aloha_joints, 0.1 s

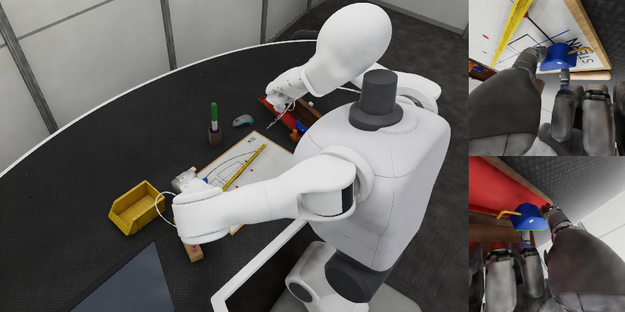R joints 99 -12 -80 50 35 -47 -32, 603 -391 51, 44 -6 -90, 13 99 0, 35, tips -54 -74 197, -51 -119 197, -28 -79 95, -8 -80 88, 11 -87 81. L joints 85 -52 -34 86 -80 -28 -15, 478 191 30, 11 -37 -92, 99 12 7, 35, tips -50 78 191, -50 124 192, -26 85 90, -5 87 85, 13 92 75. Camera -201 729 1111, 47 -50 -73, -73 -68 0
[1.492, -0.901, -0.600, 1.494, -1.399, -0.481, -0.257, 0.37, -0.050, 0.078, 0.191, -0.050, 0.124, 0.192, -0.026, 0.085, 0.090, -0.005, 0.087, 0.085, 0.013, 0.092, 0.075, 1.723, -0.215, -1.391, 0.876, 0.604, -0.820, -0.550, 0.36, -0.054, -0.074, 0.197, -0.051, -0.119, 0.197, -0.028, -0.079, 0.095, -0.008, -0.080, 0.088, 0.011, -0.087, 0.081]

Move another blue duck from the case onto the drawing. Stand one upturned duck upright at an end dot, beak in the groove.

[1.529, -0.874, -0.571, 1.427, -1.254, -0.263, -0.172, 0.23, -0.050, 0.078, 0.191, -0.050, 0.124, 0.192, -0.026, 0.085, 0.090, -0.005, 0.087, 0.085, 0.013, 0.092, 0.075, 1.882, -0.244, -1.466, 1.210, 0.638, -0.840, -0.240, 0.23, -0.054, -0.074, 0.197, -0.051, -0.119, 0.197, -0.028, -0.079, 0.095, -0.008, -0.080, 0.088, 0.011, -0.087, 0.081]
